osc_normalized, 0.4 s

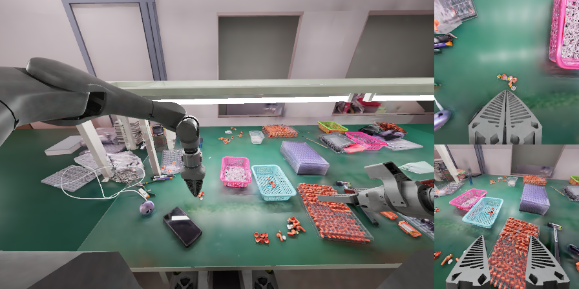R 166 -420 131, 71 18 -68, 25 -97 0, 118. L 262 128 42, 2 0 -100, -5 -100 0, 0. Base. Camera -242 24 570, 88 0 -47, 0 -100 -1

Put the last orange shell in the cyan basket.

[0.000, 0.000, 0.000, 0.000, 0.000, 0.000, -0.97, 0.014, -0.034, -0.015, 0.002, -0.042, -0.389, 0.53, 0.000, 0.000, 0.000]
